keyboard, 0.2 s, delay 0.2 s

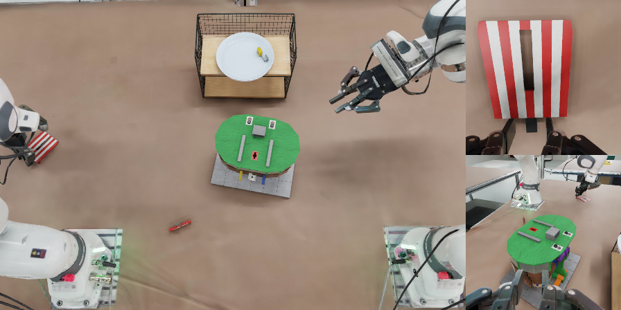R 254 785 407, -82 50 -28, -33 -1 94, 23. L -744 1047 347, -21 93 -31, 82 -1 -57, 35. Camera 1065, -3 95 32, 100 3 0

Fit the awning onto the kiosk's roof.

L> x35
